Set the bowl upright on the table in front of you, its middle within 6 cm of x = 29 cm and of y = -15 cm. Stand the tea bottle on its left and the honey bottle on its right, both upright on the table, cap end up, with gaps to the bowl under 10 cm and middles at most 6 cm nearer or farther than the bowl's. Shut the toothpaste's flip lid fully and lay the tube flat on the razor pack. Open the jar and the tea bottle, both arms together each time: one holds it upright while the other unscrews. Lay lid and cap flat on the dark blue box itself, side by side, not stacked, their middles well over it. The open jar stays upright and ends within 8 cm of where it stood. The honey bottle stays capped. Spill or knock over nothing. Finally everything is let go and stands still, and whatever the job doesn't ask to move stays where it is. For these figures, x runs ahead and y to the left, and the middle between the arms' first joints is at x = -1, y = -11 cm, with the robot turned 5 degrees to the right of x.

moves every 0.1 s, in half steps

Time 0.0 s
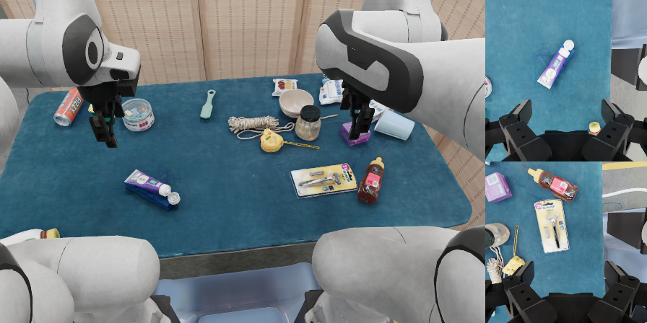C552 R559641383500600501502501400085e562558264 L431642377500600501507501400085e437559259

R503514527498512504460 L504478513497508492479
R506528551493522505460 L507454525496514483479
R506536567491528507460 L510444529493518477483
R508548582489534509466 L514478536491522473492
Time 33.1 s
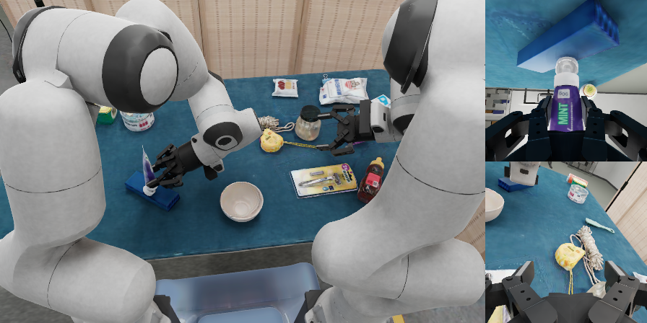C552 R554685420415545529510461591085e572561339 L436695383414546479525503403036e453567340

R550534569481546526500 L520550498497492496490
R550538567481546526500 L522550499497494494490
R549546564479546526500 L526548499497494492490
R547552562479544526500 L528546499497496492490
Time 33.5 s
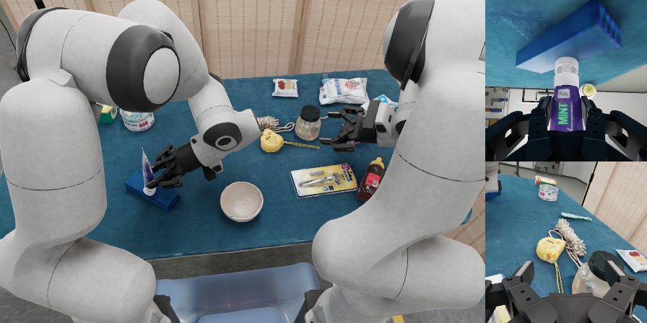C552 R560688428418537543535474590085e575565344 L435696383413544478526503404036e454568342

R542556555481542524500 L528544499497496492490
R536558549483538520500 L523536497497496494490
R529554540486534516500 L517526494497496496490
R520542531491524511500 L513518496
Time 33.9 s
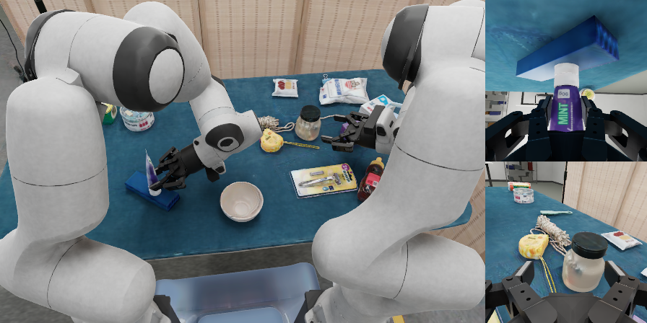C552 R566695434423533555555489583085e577570350 L437699384414546477527502404036e454570344

R517536526493520509500 L513518496
R515532526493518507500 L513518496
R515530526493518507500 L513518496
R515532524493518507500 L513518496
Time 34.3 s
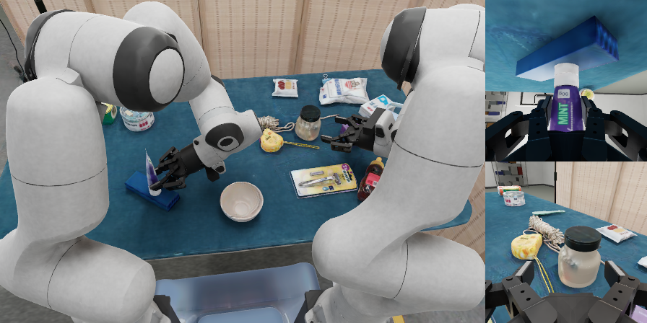C552 R567697435425532558560494580085e578572352 L437699384414546477527502404036e454570344

R517534522493518505500 L513518496
R518536520493518505500 L513518496
R516534520496516503500 L511518495
R514530518496514501500 L511518495
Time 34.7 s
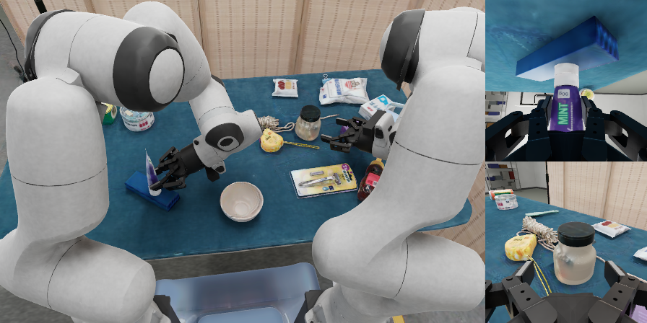C552 R568699437428531562565499576085e578574354 L437699384414546477528502404036e454570344

R512526516498510500500 L511518495
R510522513498508498500 L511518495
R511520511500508498500 L511518495
R511520511500508498500 L511518495
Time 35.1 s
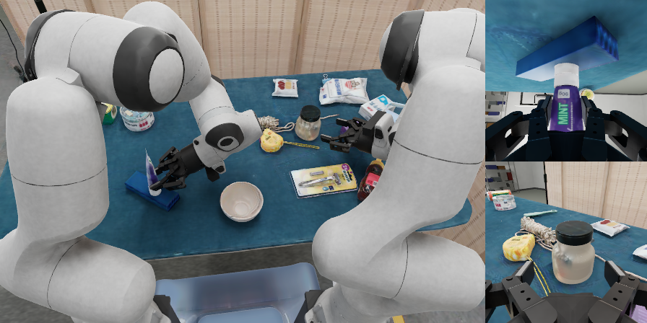C552 R568700437428530563566500575085e579574354 L437699384414546477528502404036e454570344

R509520511500508498500 L511518495
R507518509 L511518495
R505516505 L511518495
R504510502 L511518495
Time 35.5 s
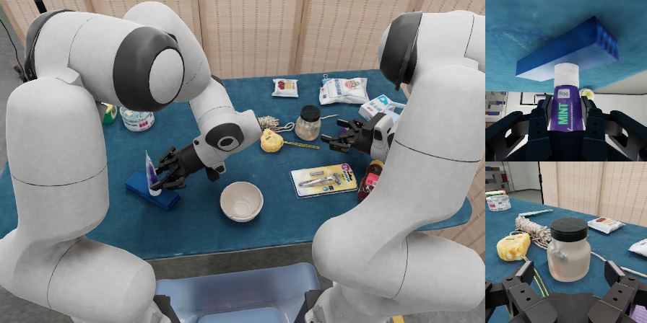C552 R569702439430530565568501573085e579575355 L437699384414546477528502404036e454570344

R502506500 L511518495
L511518495
L511518495
L511518495
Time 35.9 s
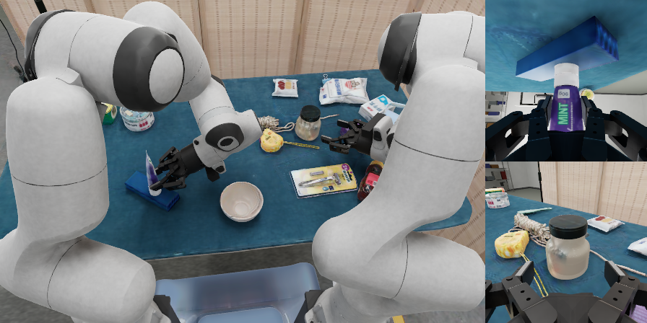C552 R570702439430531565568500573085e579576356 L437699384414546477528502404036e454570344

L511518495
L511518495
R478506517 L504496499
R455514537498498498500 L500476502
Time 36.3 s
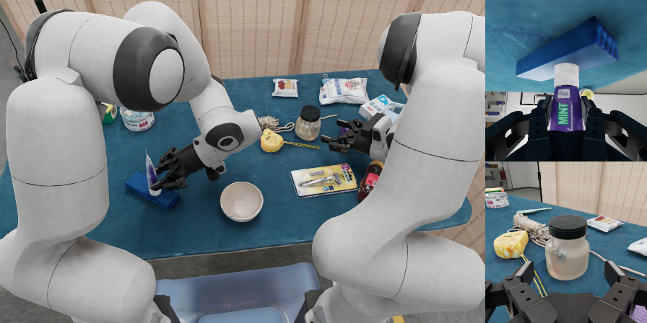C552 R569702440431531565568499573085e579576356 L437699384415546476528502404036e454570344

R456514533 L498476502
R451522538 L498458502
R453526539 L496442500
R461528538 L518428500497502488490
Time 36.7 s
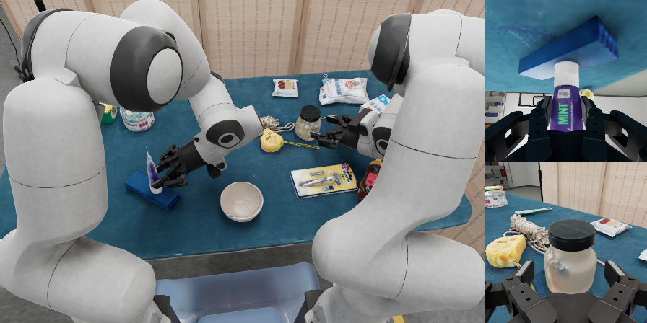C552 R561704445430532564568499574085e576577358 L438697385416548476529503404036e454568342

R466526534 L540416501500504480490
R474524529 L553416498501504476490
R479520526e504520517 L566428500504506470490
R483518522e506518513 L575446499504506466490
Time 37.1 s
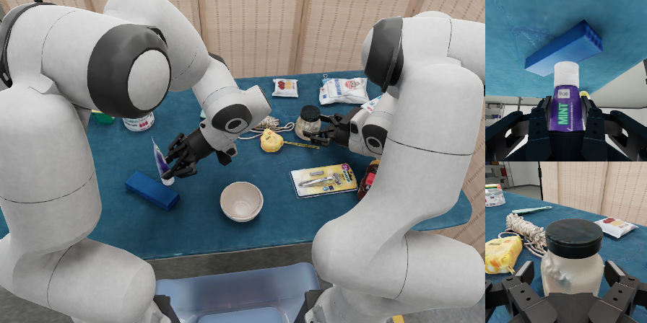C552 R556707449430532564567499574085e575580361 L448689387422558477530502404036e452563335

R483514520 L577460499504508466490
R488512519 L579472500504508466490
R490512517 L582478502504508464490
R490512515 L580480502504508464490
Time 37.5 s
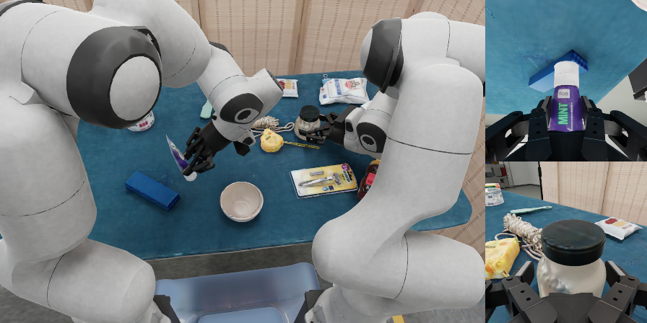C552 R554708452430532564567499574085e575581362 L462686388433572481529501404036e452560329

R495512511 L582480504504508464490
R499510508 L584480506506508465490
R501508506 L582480506506508466490
R501506504e516506502 L584482506506508466490
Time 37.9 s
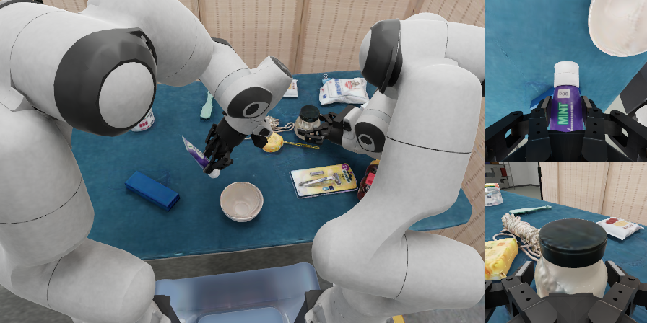C552 R553708452430532564567499574085e575582362 L475686389446582484528500404036e452558326

R501506504e516506500 L584482506506508466490
R502504502 L582484506506508466490
R504502500500500500460 L584484508506508466490
R502502498500498500460 L584484508506508465490
